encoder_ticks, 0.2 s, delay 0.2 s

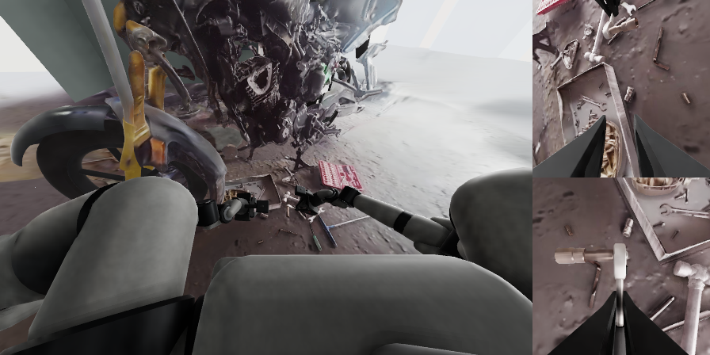R joints -15 46 -39 -98 3 13 -50, 461 -93 136, 6 65 -76, 99 -14 -4, 7. L joints -10 72 -47 -134 -17 19 -24, 412 100 213, 41 -50 -77, -87 4 -49, 29. Torso joints 16. Base. Camera 67 59 750, 70 0 -71, 0 -100 0
1878,2574,1600,934,2087,2201,1475,7,1936,2866,1512,518,1852,2267,1776,29,16,0,0,2048

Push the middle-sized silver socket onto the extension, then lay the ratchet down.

1886,2550,1568,911,2070,2300,1542,0,1881,2877,1476,514,2019,2398,1789,30,16,0,0,2048
